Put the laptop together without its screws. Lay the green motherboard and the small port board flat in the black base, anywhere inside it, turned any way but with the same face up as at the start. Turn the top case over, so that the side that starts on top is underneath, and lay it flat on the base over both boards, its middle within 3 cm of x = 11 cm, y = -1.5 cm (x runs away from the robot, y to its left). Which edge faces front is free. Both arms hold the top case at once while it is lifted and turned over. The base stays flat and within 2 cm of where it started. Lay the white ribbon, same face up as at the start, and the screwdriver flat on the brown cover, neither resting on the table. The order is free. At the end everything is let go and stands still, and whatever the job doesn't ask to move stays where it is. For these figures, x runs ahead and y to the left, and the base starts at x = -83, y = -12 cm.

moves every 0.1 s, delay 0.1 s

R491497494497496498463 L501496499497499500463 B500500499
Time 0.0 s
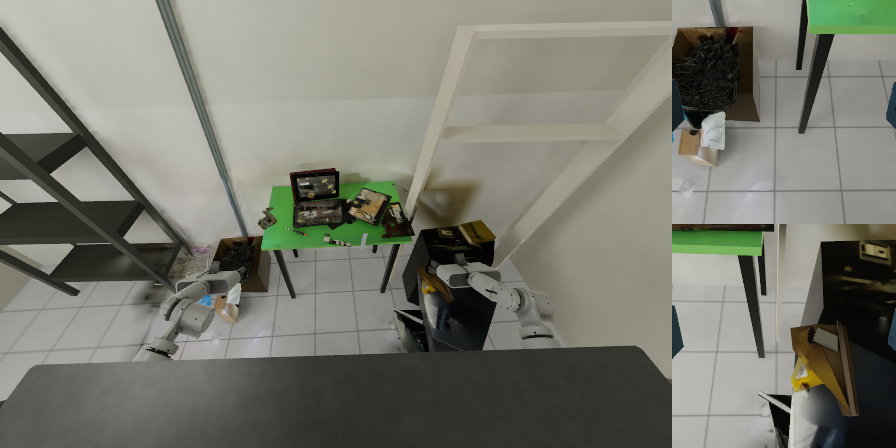C549 R605694370499566575600495505094e611641241 L396695363497568574600499505094e395642235 E500548

R483495486493492497463 L503493498493498499464
R470491476488485494475 L504488497488495498475
R459488468484479491488 L505483496484494498488
R457486466483478490495 L506480497483494498495
R457485466483478490500 L506480497483493497500
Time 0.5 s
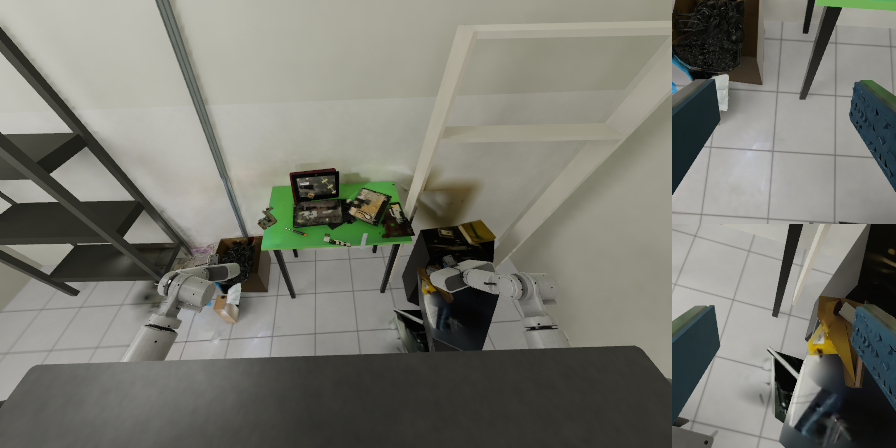C549 R590689358490581558593487534060e614640247 L397689361494582557599498513059e398640249 E500548

R457485467483478491500 L506479497483493497500
R457485467483478491500 L505479497483494498500
R455484467483478491500e487485548 L505480497483494498500
R455484468483478491500e481482549 L505480498484494498500
R457485469483478491500 L504484499489495498500
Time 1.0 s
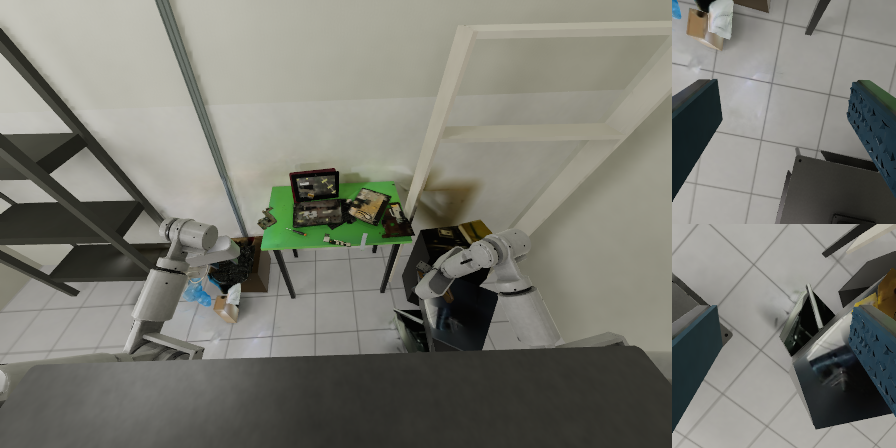C549 R570682340490596528570487570058e611635267 L400680359494595530597498525058e403631273 E500548

R457484469484479491500 L503489499492497499500e495485521
R468488477489485494500 L501495499496499500500e492492511
R478492485492490496500 L499498501
R489497492496495498500
R496499497
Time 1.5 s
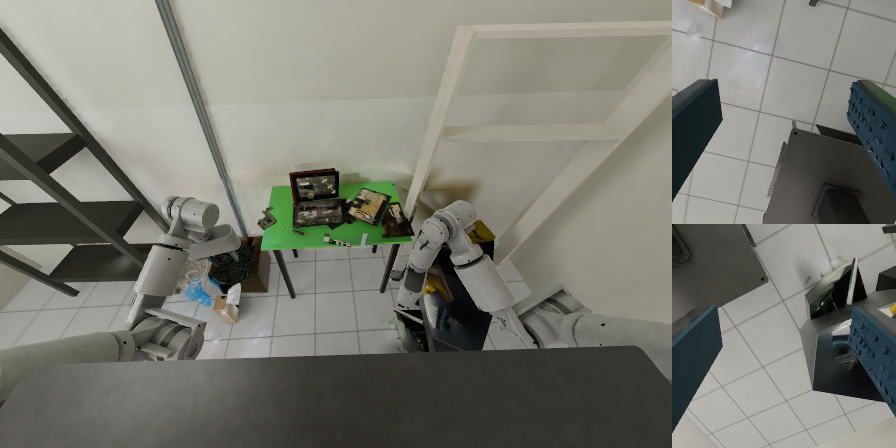C549 R552675326501600501541498591058e595626284 L402675358496598517595499530058e402624283 E500548

R499501498
R499501498
R499501498
hold
hold
hold
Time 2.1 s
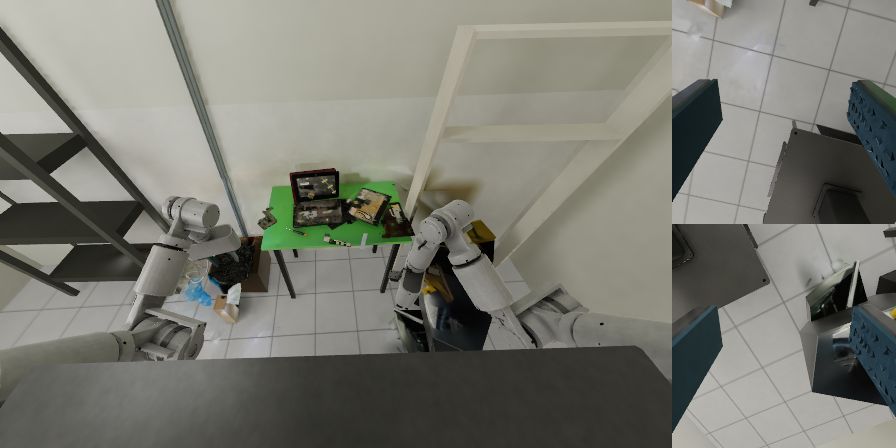C549 R551675326501600501540499592058e594626285 L402675358496598517595499530058e402624284 E500548

B504502500
B509505500
B513507500
B516509500
B516509501
B516510501
B516510501
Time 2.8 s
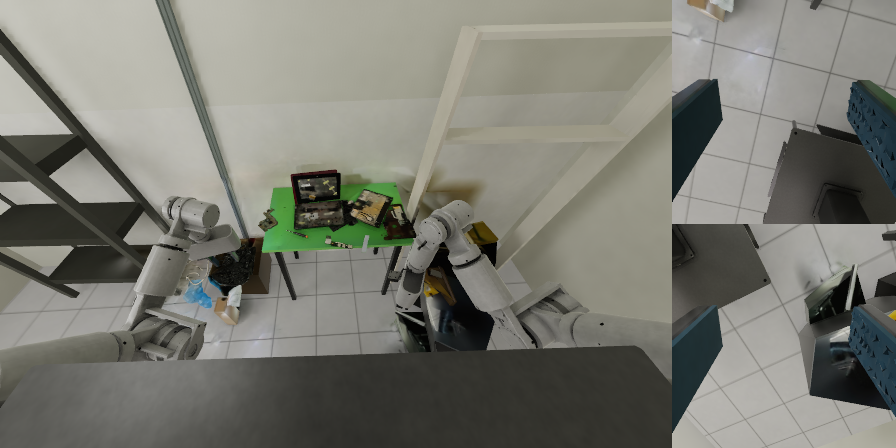C548 R550673328501600501540499591058e593624287 L401673362496598517596499529058e401622287 E500548

B517510501
B517509501
B517509500
B517509501
B516510501
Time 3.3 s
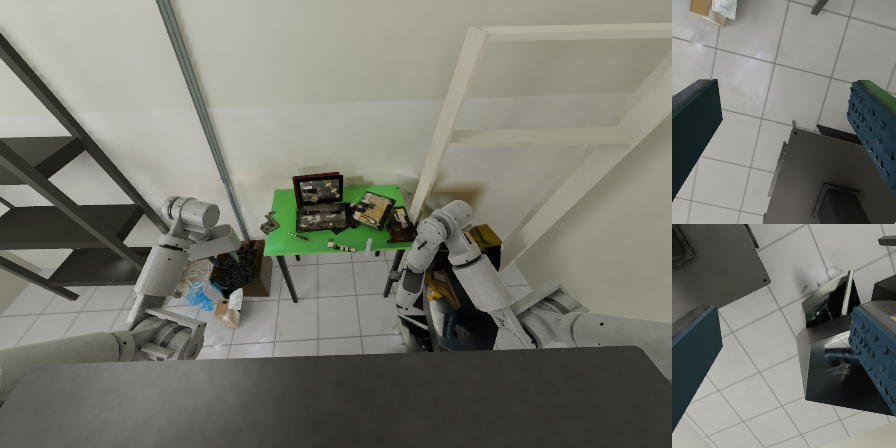C547 R553677332501600501539499592058e596627291 L403677364496598517595499531058e404625289 E500548

B516510501
B516510501
B517509501
B517509501
B517509501
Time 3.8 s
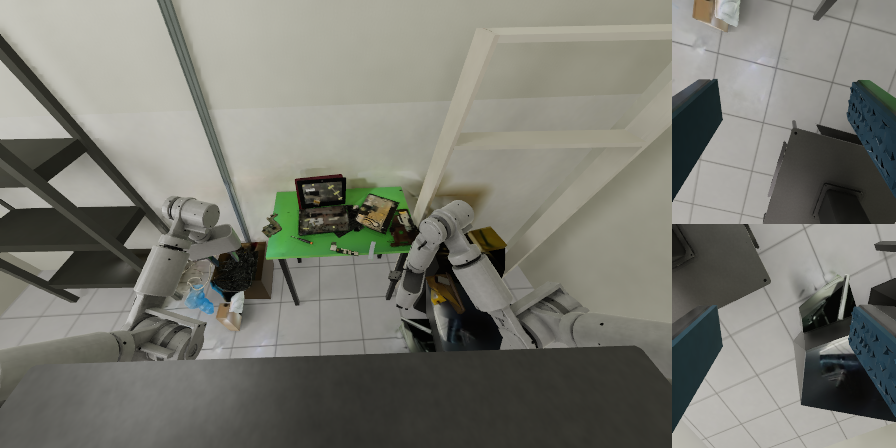C549 R547672326501600501538499592058e591622285 L398672356496598517595499531058e399620281 E500548

B516510501
B516510501
B516510501
B517509501
B517509501
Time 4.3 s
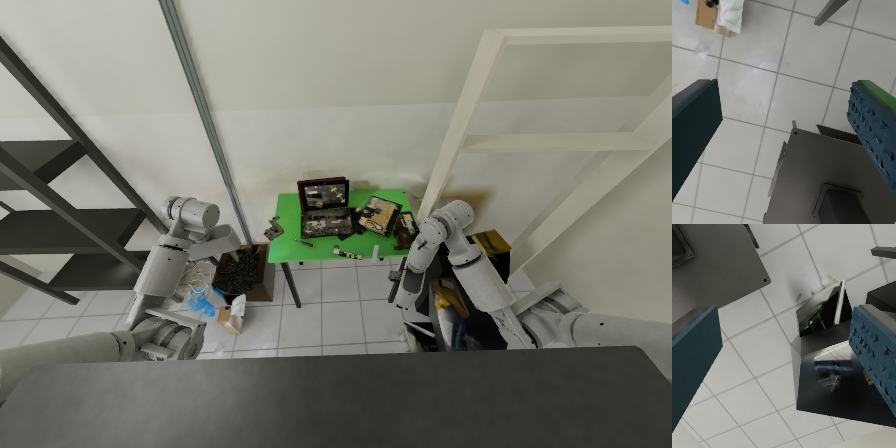C549 R546674329501600501540499591058e589624287 L397673363496598517596499529058e397622288 E500548

B517509501
B516510501
B516510501
B516510501
B517509501
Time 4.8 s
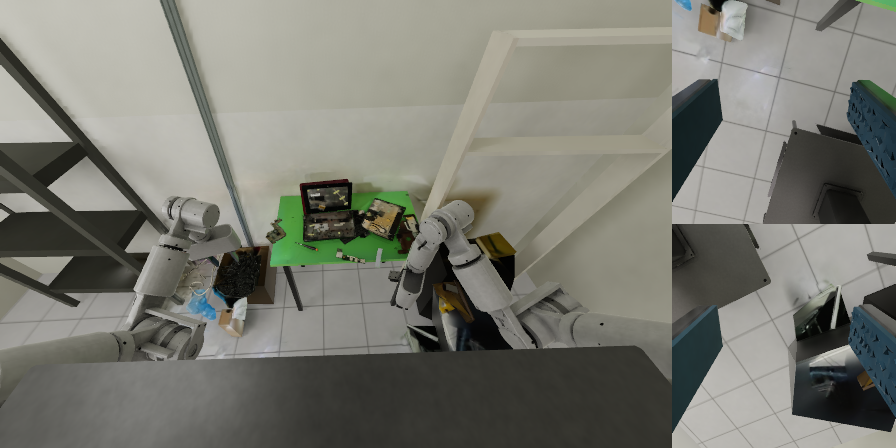C549 R550675327501600501540499592058e593626285 L401675360496598517596499529058e402624285 E500548

B517509501
B517509501
B516510501
B516510501
B516510501
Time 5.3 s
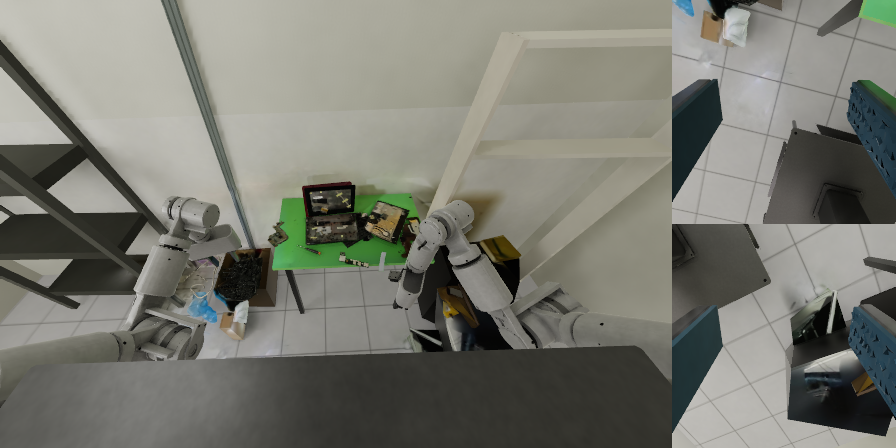C549 R549672321501600501541499591058e592623279 L401672355496598517596499529058e401621280 E500548

B517509501
B517509501
B517509501
B517510501
B516510501
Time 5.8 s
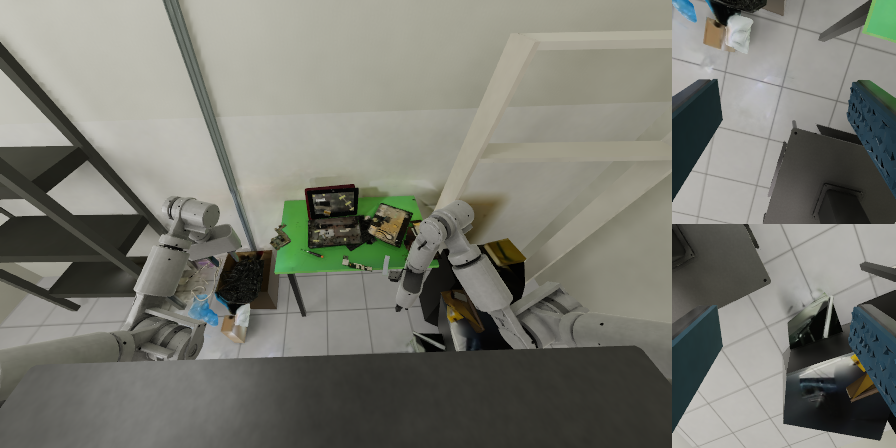C549 R547678326501600501541499591058e590629284 L399678360496598517596499528058e398627285 E500548

B516510501
B516509501
B516509501
B517509501
B517510501
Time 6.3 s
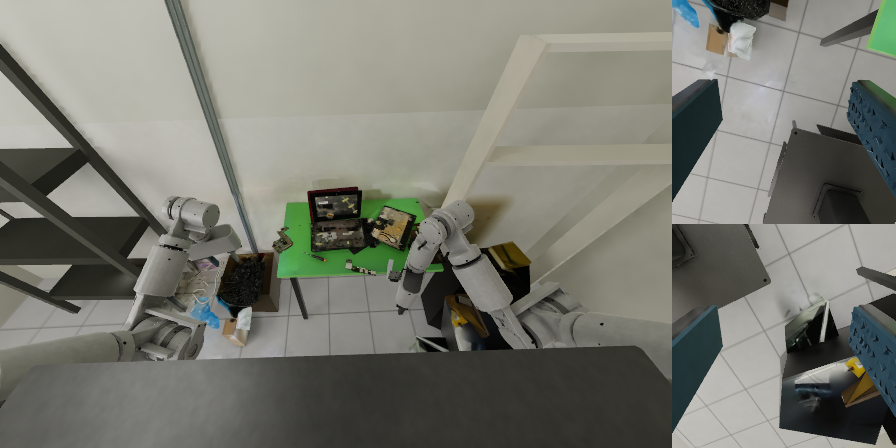C548 R549672328501600501541499591058e592623286 L400672362496598517596499529058e400621287 E500548

B517510501
B517510501
B516509501
B516509501
B516509501
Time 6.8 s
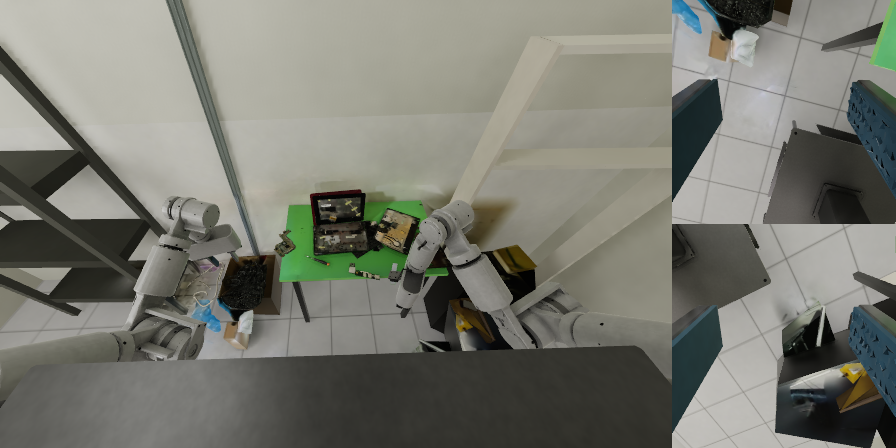C548 R549672330501600501540499592058e592623288 L400672363496598517596499529058e400621288 E500548

B517510501
B517510501
B517510501
B517510501
B516509501
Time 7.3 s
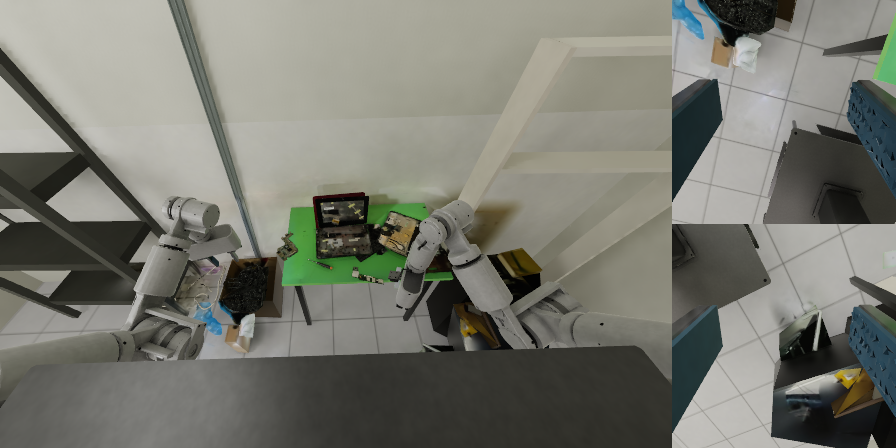C548 R543672328501600501540499592058e586622287 L394672361496598517596499529058e394621286 E500548

B516509501
B516509501
B516509501
B517510501
B517510501
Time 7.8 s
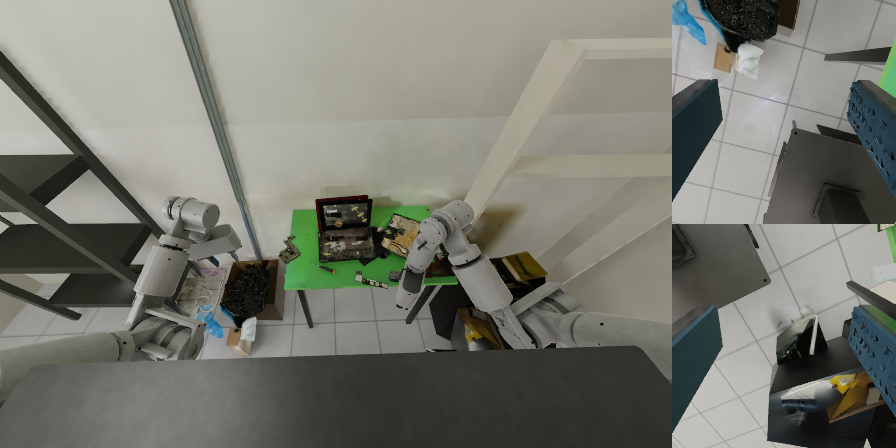C549 R548671326501600501541499591058e591622284 L399671361496598517596499528058e399620286 E500548

B517510501
B517510501
B516509501
B516509501
B516509501
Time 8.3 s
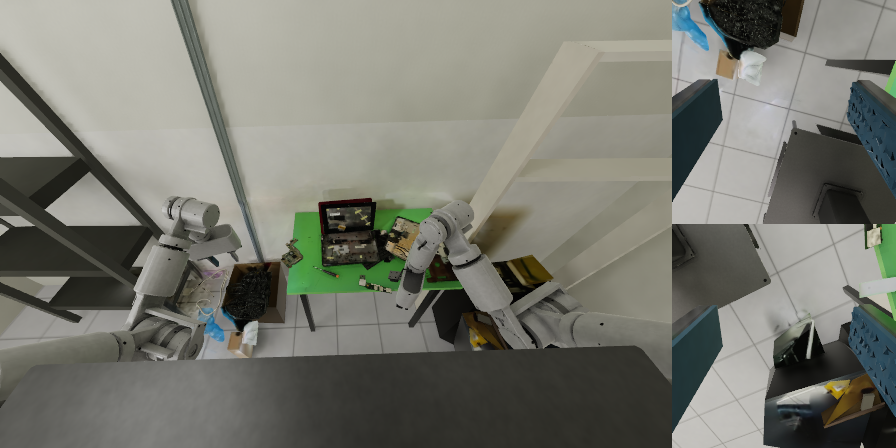C548 R549674325501600501540499592058e592624284 L400674359496598517596499529058e401623284 E500548

B516509501
B517510501
B517510501
B517510501
B517510501
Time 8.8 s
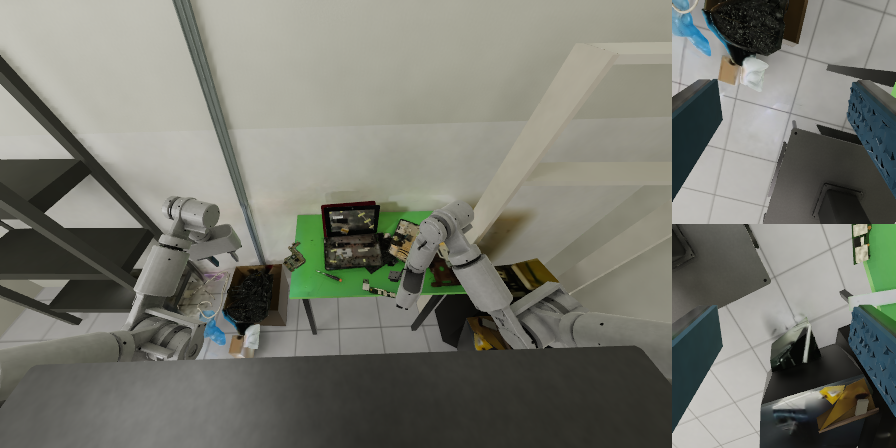C548 R548674327501600501541499591058e591624285 L399674362496598517596499528058e399623287 E500548

B516509501
B516509501
B516509501
B517510501
B517510501
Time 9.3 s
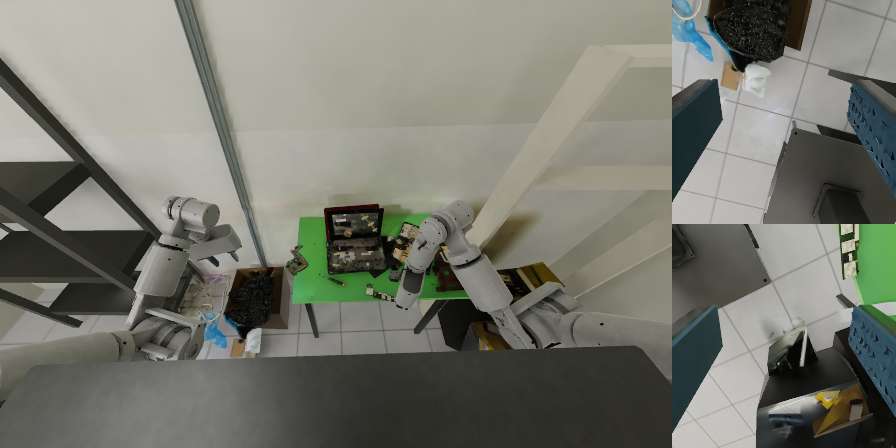C548 R549675327501600501540499592058e592625286 L400674361496598517596499529058e401623286 E500548

B517510501
B517510501
B516509501
B516509501
B516509501
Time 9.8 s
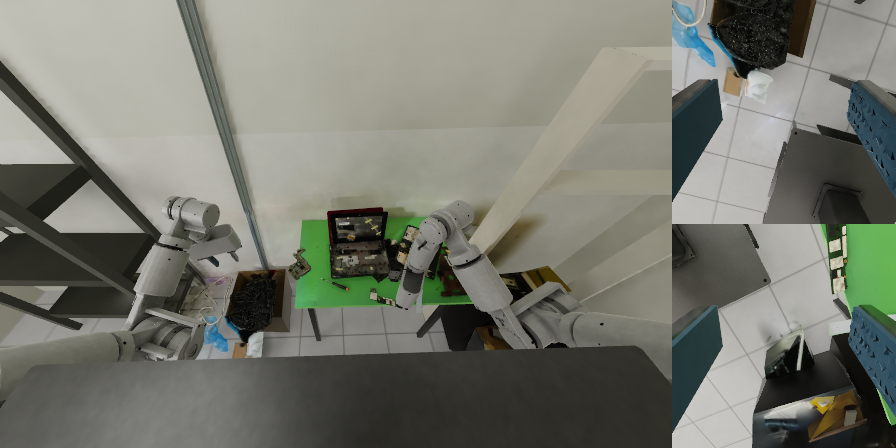C549 R547675325501600501541499591058e590625283 L398674359496598517596499529058e398623284 E500548

B516509501
B517510501
B517510501
B517510501
B517510501
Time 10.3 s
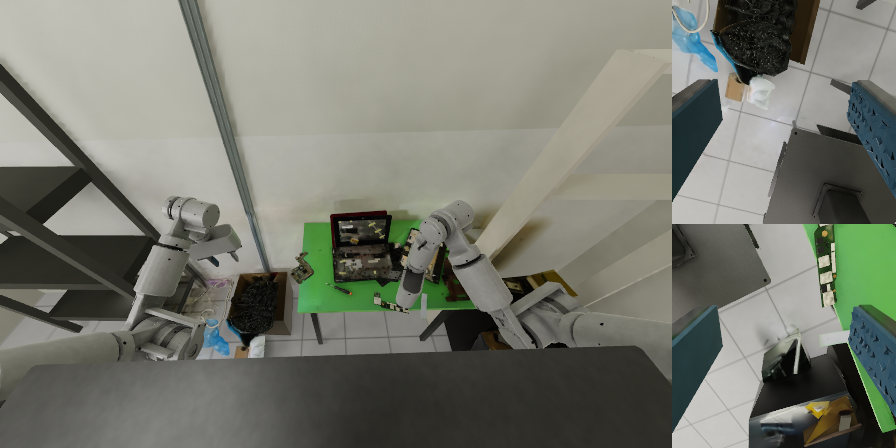C548 R548671328501600501541499591058e591621286 L399671363496598517596499528058e399619288 E500548

B516509501
B516509501
B516509501
B517509501
B517510501
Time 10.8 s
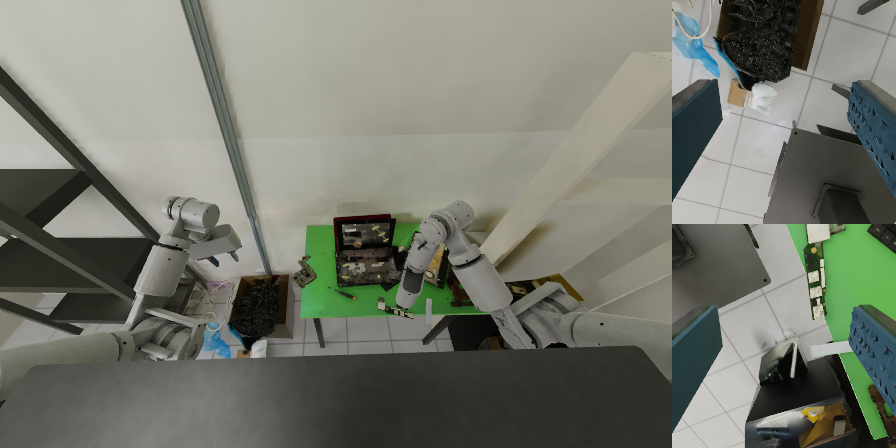C548 R547674326501600501541499591058e589624284 L398674360496598517596499529058e398622285 E500548

B517510501
B517510501
B516510501
B516509501
B516509501
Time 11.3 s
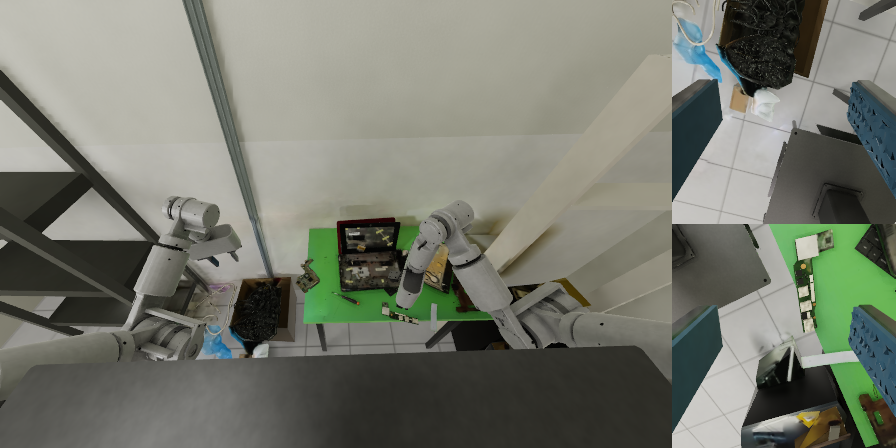C549 R547674328501600501541499591058e590624286 L398674362496598517596499529058e398622287 E500548

B516509501
B517509501
B517510501
B517510501
B517510501
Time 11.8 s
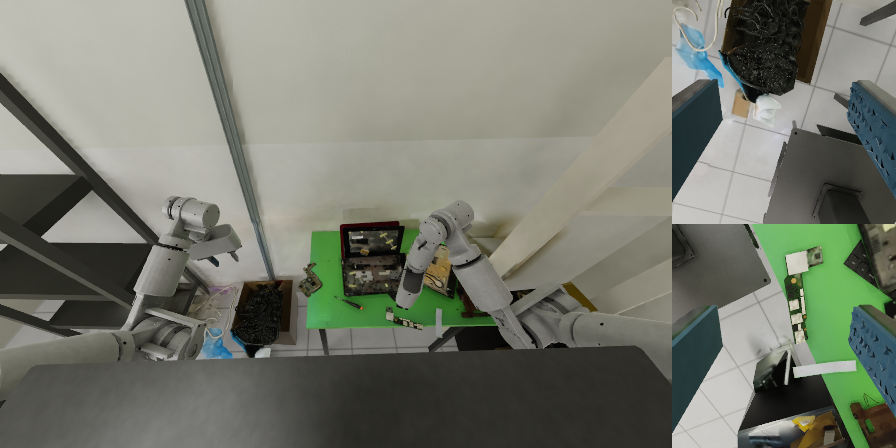C548 R551669330501600501540499592058e594619289 L402669363496598517595499530058e403618288 E500548

B516509501
B516509501
B516509501
B512507501
B508505501
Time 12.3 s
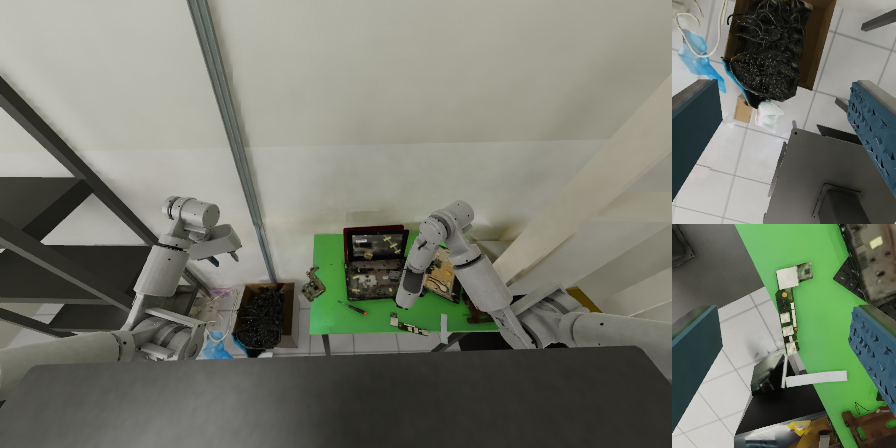C548 R551673328501600501540499592058e594623286 L402673361496598517596499529058e403621286 E500548

B504503501
hold
hold
R500507500e500507500 L500507500e500507500
R500514500e500514500 L500514500e500514500
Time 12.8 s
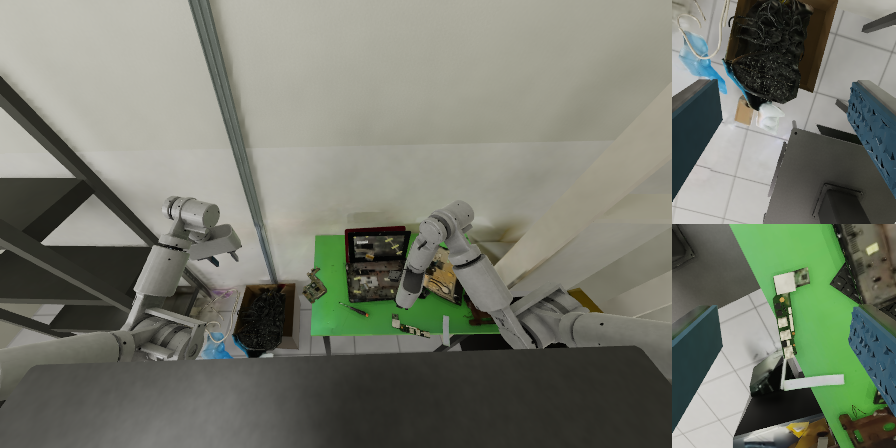C549 R553672325501600501539499592058e596622284 L403671357496598517595499530058e404620282 E500548

R500518500e500516499 L500518500e500516499
R500516500e500518501 L500516500e500518501
R500518500e499519501 L500518500e500519501
R500518500e500518500 L500518500e500518500
R500517500e500517501 L500518500e500517500
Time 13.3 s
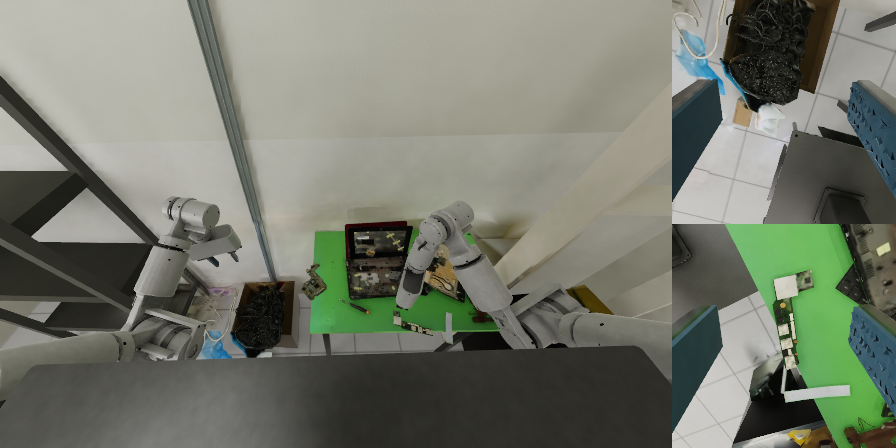C549 R548675326501600501541499591058e591625284 L400675360496598517596499529058e399624285 E500548

R500517500e500517501 L500518500e500517500
R500518500e499517500 L500517500e500517500
R500518500e499518500 L500517500e500517500
R500517500e499517501 L500518500e500518500
R500517500e500517501 L500518500e500518500
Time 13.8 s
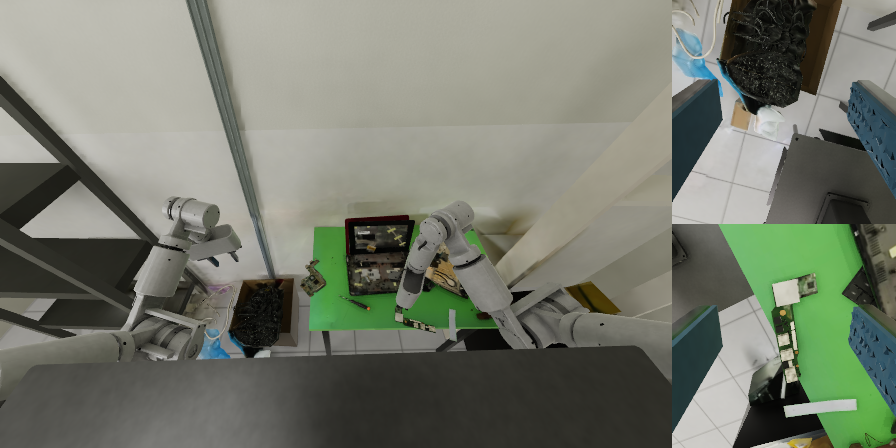C549 R552673325501600501541499591058e595624284 L403673360496598517596499528058e403622285 E500548

R500518500e500517501 L500517500e500517500
R500518500e499517500 L500517500e500517500
R500517500e499517501 L500518500e500518500
R500517500e499517501 L500518500e500518500
R499518500e499517500 L500517500e500517500
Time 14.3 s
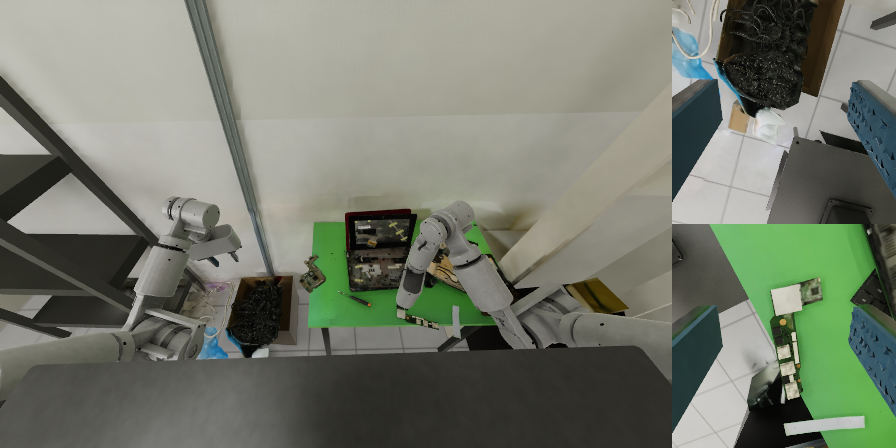C548 R548674326501600501540499592058e591624285 L399674359496598517595499530058e400623284 E500548

R499518500e499517500 L501517500e500517500
R500517500e500517501 L500518500e500518500
R500517500e500518501 L500518500e500518500
R500518500e499518500 L500517500e500518500
R500512500e499511500 L500511500e500511500
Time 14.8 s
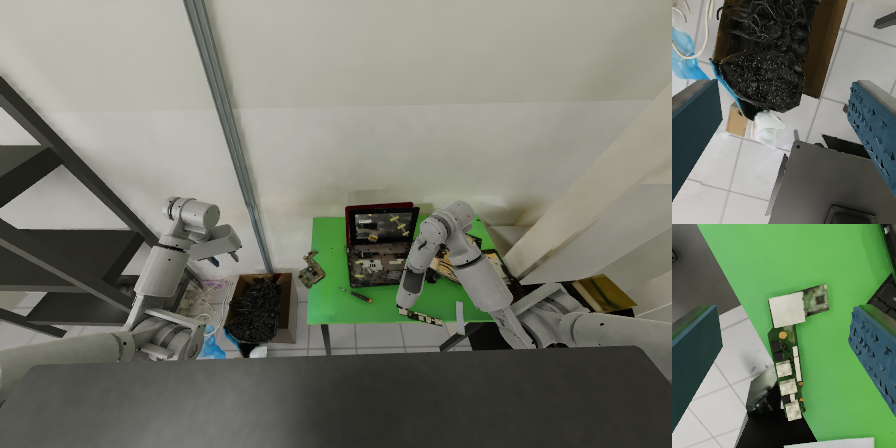C549 R552673329501600501540499591058e595623287 L403673362496598517596499529058e403621287 E500548

R500505500e500505500 L500506500e500505500
R500503500e500503501 L500503500e500503500
R500503500e500504501 L500503500e500504501
R500503500e499504501 L500503500e500505501
R500503500e499505502 L500503500e500505501
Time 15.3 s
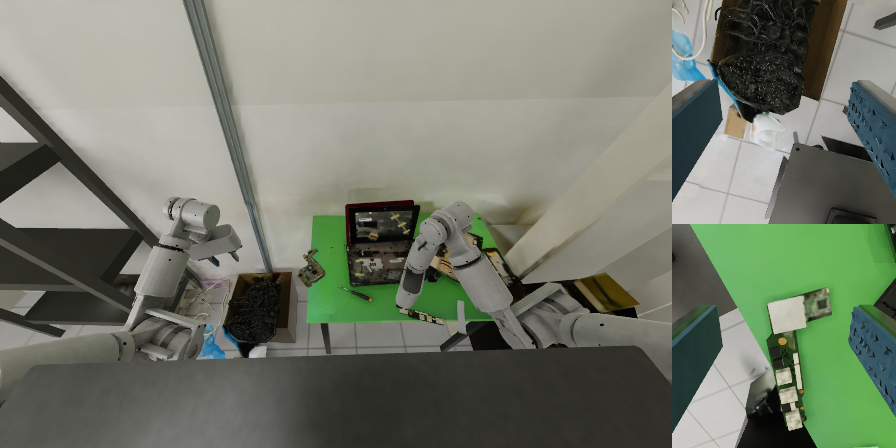C549 R549676327501600501541499591058e591626285 L400675362496598517596499528058e399624287 E500548

R500503500e500505503 L500503500e500506502
R500503500e500506503 L500503500e500507502
R500503500e499505501 L500504500e500505501
R500502500e499503501 L500503500e500503500
R500503500e499504501 L500503500e500504501
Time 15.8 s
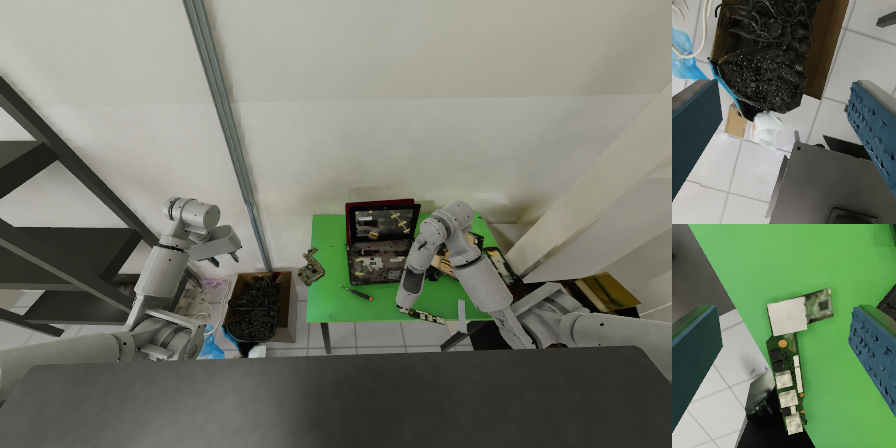C549 R549675327501600501541499591058e591626285 L400675362496598517596499528058e399624287 E500548

R500503500e500504502 L500503500e500505501
R499503500e500505502 L500503500e500505501
R500503500e499506502 L500502500e500506502
R500502500e499503501 L500503499e500504501
Re500501501 Le500501500
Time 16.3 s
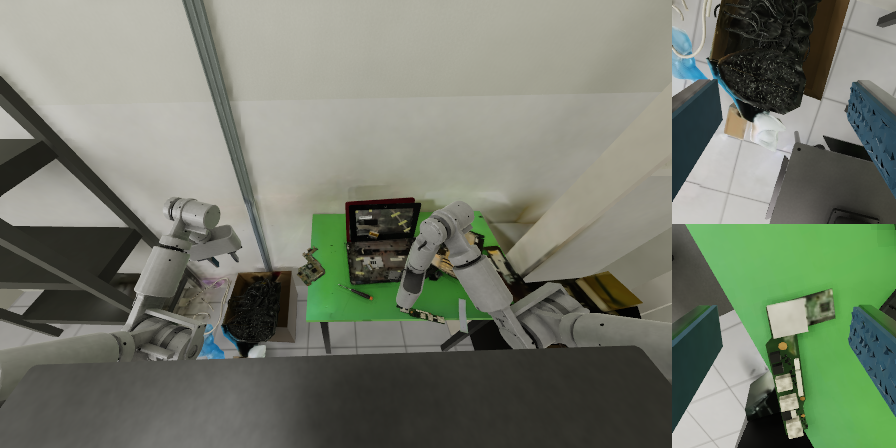C549 R548673321501600501541499591058e591623280 L399673355496599517596499529058e399621280 E500548

Re500501501 Le500501501
Re500501501 Le500501501
Re499501501 Le500501501
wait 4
R503507500500501500514
R505513501500502500514
R509522502499502500505
R513529502499503500500
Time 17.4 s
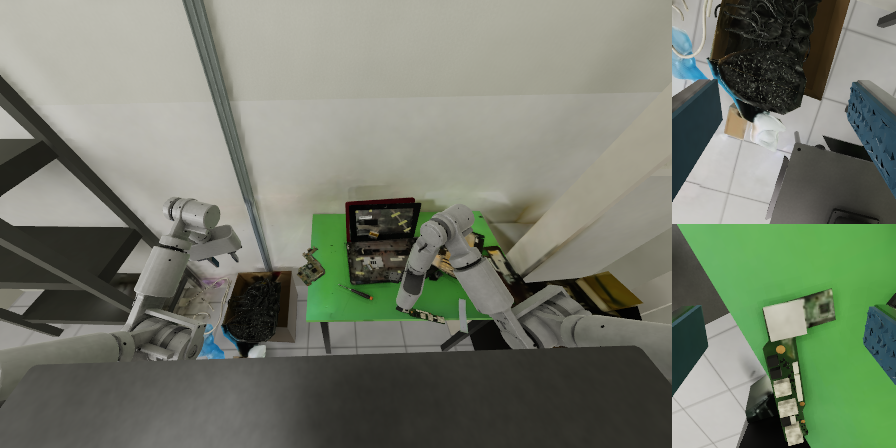C549 R549676322500600501542499591071e592624278 L399673355496599517596499529058e399621280 E500548

R511528501
R508526501
R504520501
R501515500
R500510500
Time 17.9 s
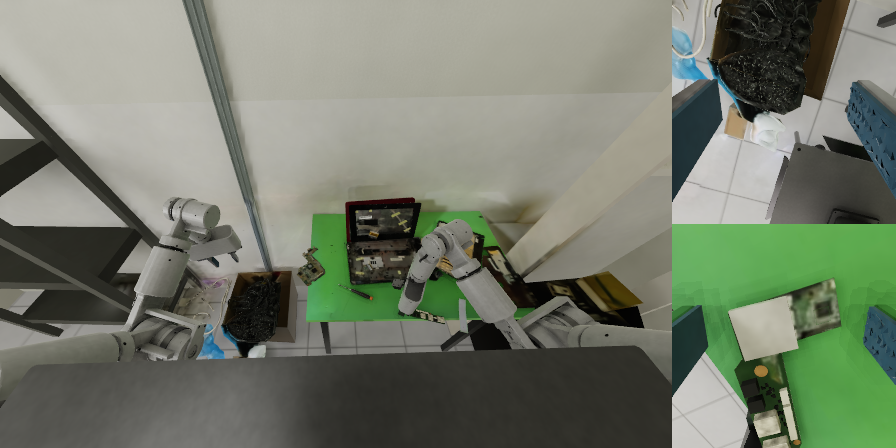C549 R553688323500600500544500590071e595627274 L399673355496599517596499529058e399621280 E500548

R500506500
R500503500
R500502500
R500502500500501500475
R500501500500501500475
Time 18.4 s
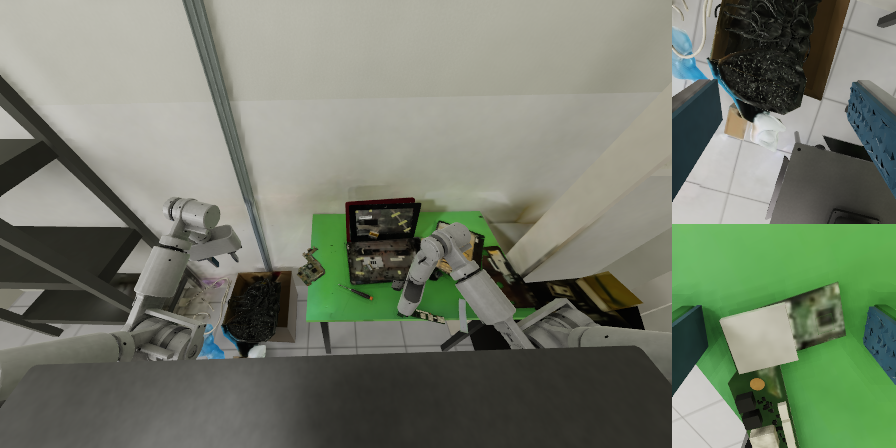C549 R553691323500600500545500589066e595627273 L399673355496599517596499529058e399621280 E500548

R500500499500500500486
R500500500500500500491
R500501500500500500491
R500501500500500500491
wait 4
R500490500500501500490
R500479500500503500490
R502476507500513500490
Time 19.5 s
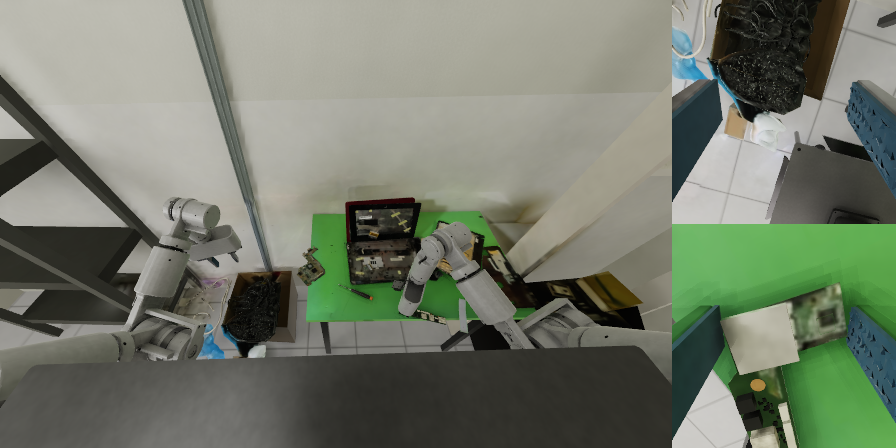C549 R554690322501600500545500589056e595627273 L399673355496599517596499529058e399621280 E500548

R505476513500522500490
R505483517501528500490
R505490518501531500490
R506493518500532500490
R507493519500532500490
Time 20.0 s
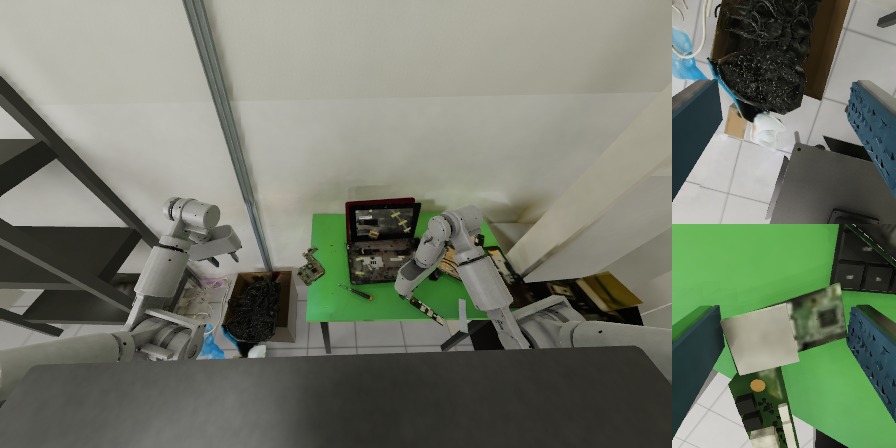C549 R556679330501600501583499556056e589624277 L399673355496599517596499529058e399621280 E500548

R506494519500532500490
R506495520500532500490
R506496520500532500490
R506497520500532500490
R506498519500532501490
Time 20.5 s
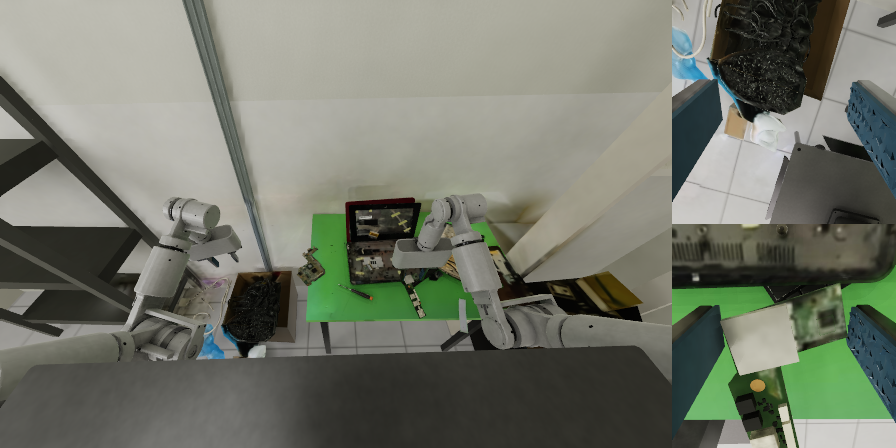C549 R560677340501600500600499502056e581621281 L399673355496599517596499529058e399621280 E500548

R506499518500532501490
R506500519500532500490
R505501519500532500490
R506501519500532500490
R506501519500532500490
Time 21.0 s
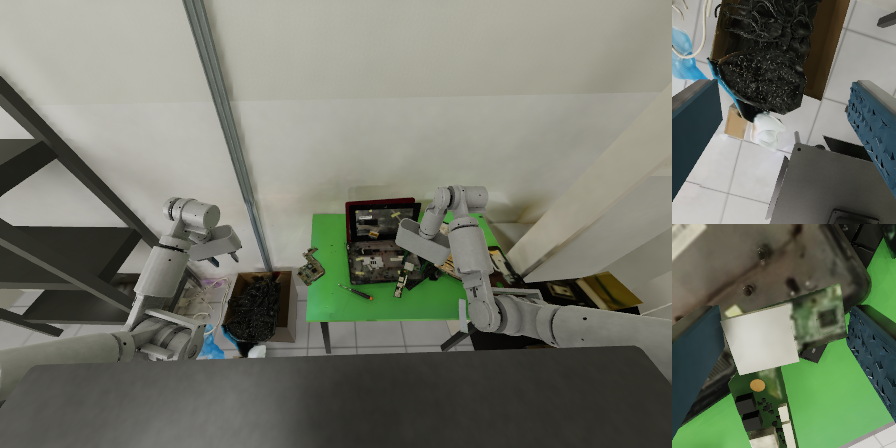C549 R563676351501600500578499437056e573614287 L399673355496598517596499529058e399621280 E500548

R506502519500531500490e501487514
R506502518500530500490e504487514
R505501513500521500490
R503501509500513500490
R501500505500507500490
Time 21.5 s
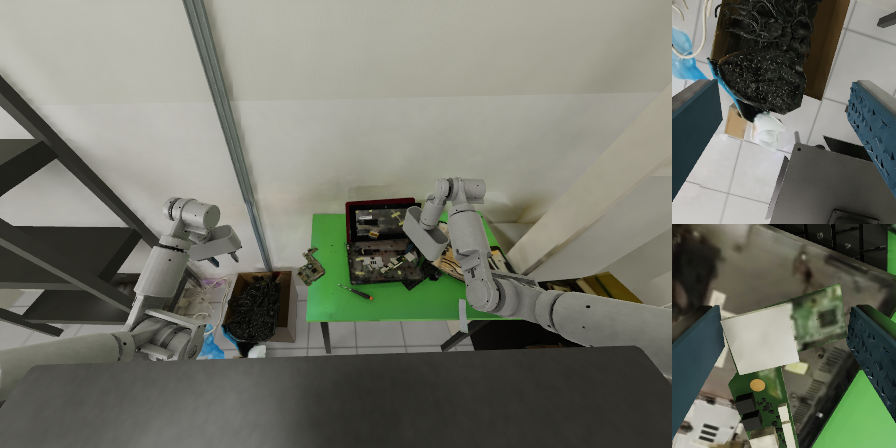C549 R566677360501600500537499407056e572607294 L399673355496598517596499529058e399621280 E500548

hold
hold
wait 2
R500507499
R501513498
R501517498
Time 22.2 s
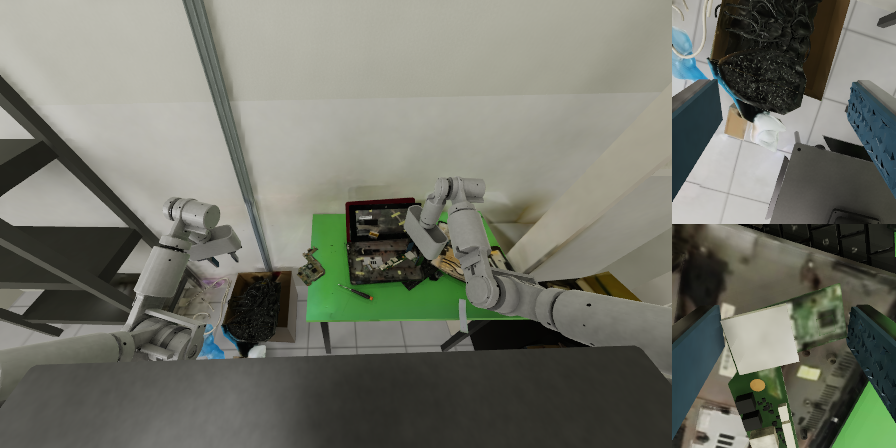C549 R566678361501600500533500406056e572606294 L399673355496598517596499529058e399621280 E500548

R501519499
R500515500
R500511500e508504499
R500507500e509504499
R501504500
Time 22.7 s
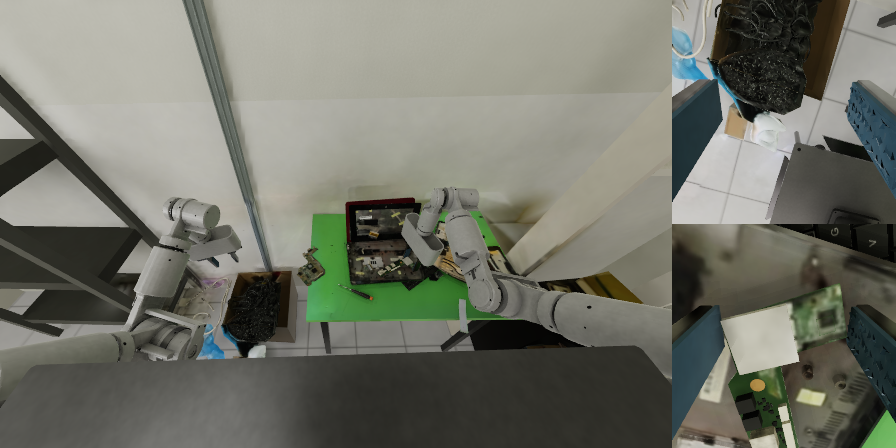C549 R566686360500600500533500406056e574608293 L399673355496598517596499529058e399621280 E500548

R500502500500500500514
R500501500500500500512
R500501500500500500505
hold
hold
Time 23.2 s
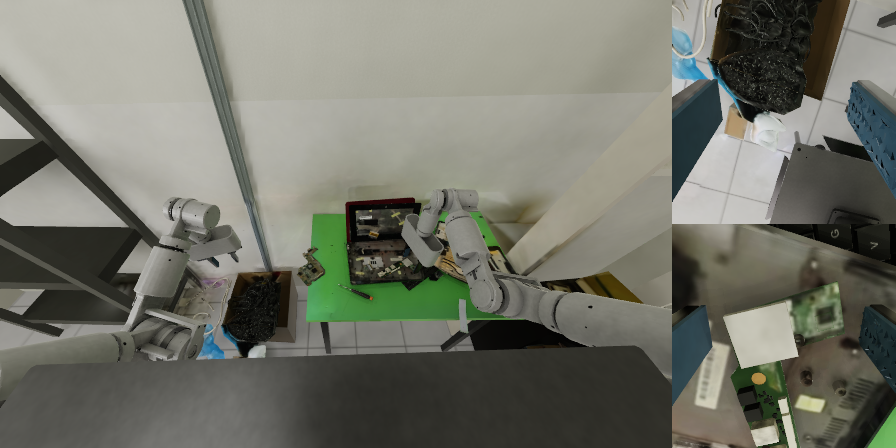C549 R566687360500600500533499406067e574608293 L399673355496598517596499529058e399621280 E500548

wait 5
R500489500500499500500
R500479500500497500500
R491477496501486500495
R482478491501476499495
R476487488501471499492
R472496487502468499492
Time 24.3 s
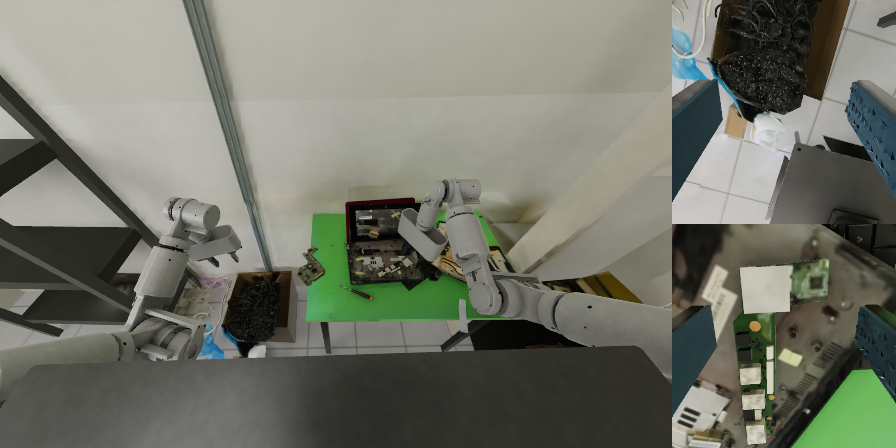C549 R562677358501600501556500417062e574609292 L399673355496598517596499529058e399621280 E500548

R471499486502467499492e504509491
R471499486502467499492e505507494
R472499486502467499492
R471498486501467499492
R471498486502467499492
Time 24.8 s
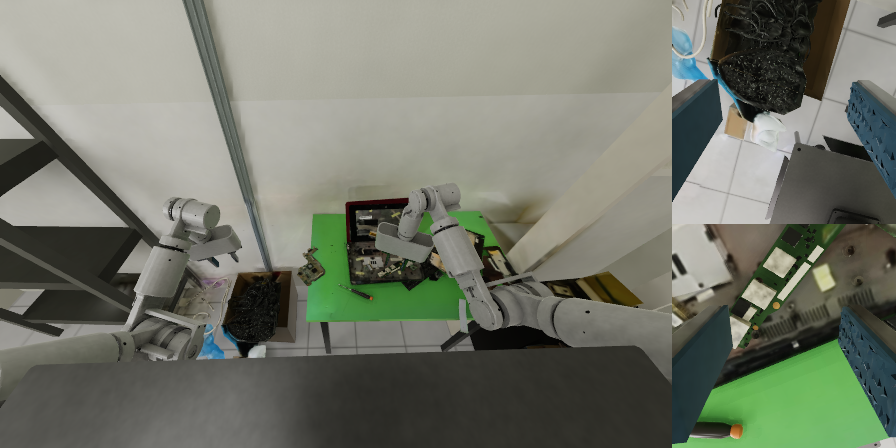C549 R546676350501600505595500468047e574613288 L399673355496598517596499529058e399621280 E500548

R471498487504468500494
R472499487506468502500
R473499487507468504500
R473499487507468504500e517510494
R473499487507468504500e517507496
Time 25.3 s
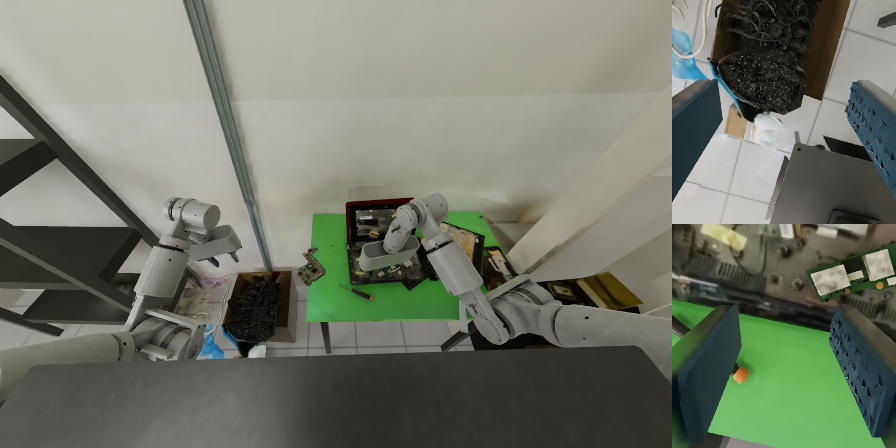C549 R532674344494599513597503525040e576617283 L399673355496598517596499529058e399621280 E500548

R473499487507468504500
R473499487507469504500
R473499487507469504500
R474499487507470504500
R481499491505478503500
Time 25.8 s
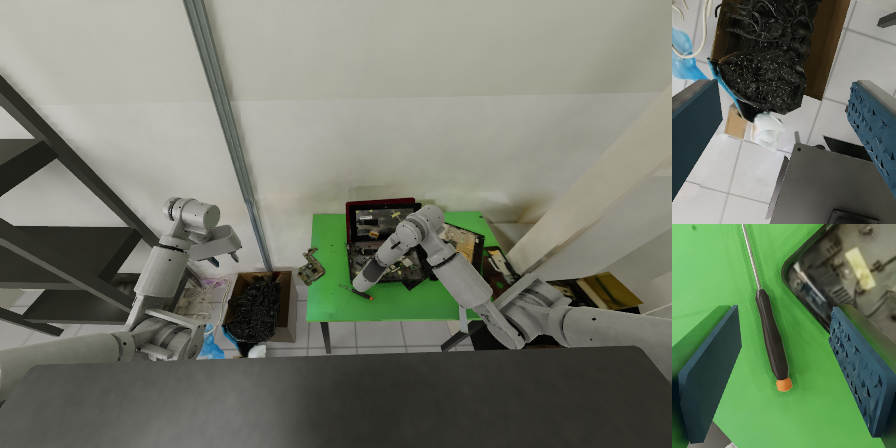C549 R515673335475595517558501581040e584620282 L399673355496598517596499529058e399621280 E500548

R488500494503486502500
R494500497501493501500
hold
hold
hold
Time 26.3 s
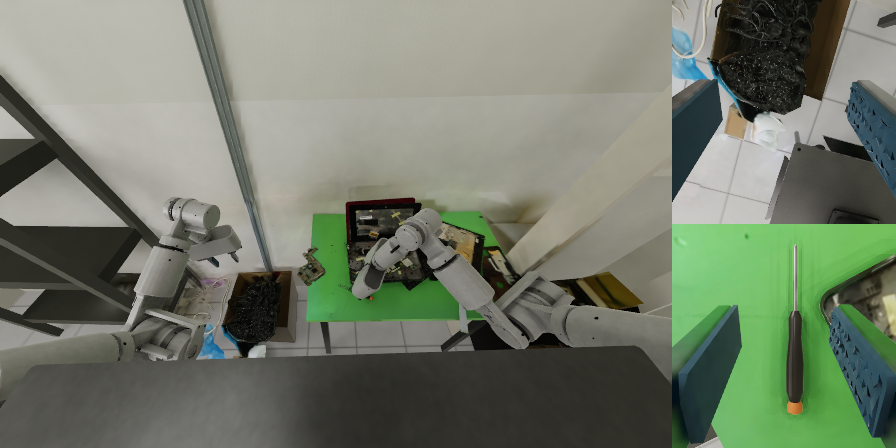C549 R511673333469594515542500591040e586620282 L399673355496598517596499529058e399621280 E500548

hold
R505505499500500499495
R510510497499500498495
R517517495498500496500
R523523493498501495500
R521525493498501496500
R518524495498500497500
